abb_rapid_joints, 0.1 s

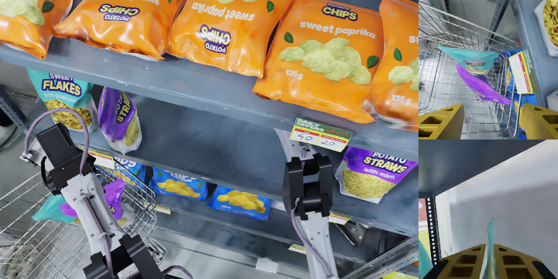R joints 26 166 148 43 -24 15, 632 167 266, 57 72 39, 80 -59 -7, 4. L joints 49 70 49 -38 -7 -28, 186 456 138, 25 48 -84, 96 -23 15, 47. Camera -92 34 1059, 43 12 -89, 27 -96 0
T_ROB_R: MoveAbsJ [25.6,165.8,148.1,42.8,-24.2,14.9], vmax, fine, tool0;
T_ROB_R: g_MoveTo 3.9;
T_ROB_L: MoveAbsJ [49.0,70.2,49.4,-37.6,-6.7,-27.9], vmax, fine, tool0;
T_ROB_L: g_MoveTo 47.4;

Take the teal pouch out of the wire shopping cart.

T_ROB_R: MoveAbsJ [25.9,164.7,146.4,42.6,-22.6,13.3], vmax, fine, tool0;
T_ROB_R: g_MoveTo 0.0;
T_ROB_L: MoveAbsJ [50.3,88.2,64.4,-45.4,-12.6,-47.7], vmax, fine, tool0;
T_ROB_L: g_MoveTo 46.1;
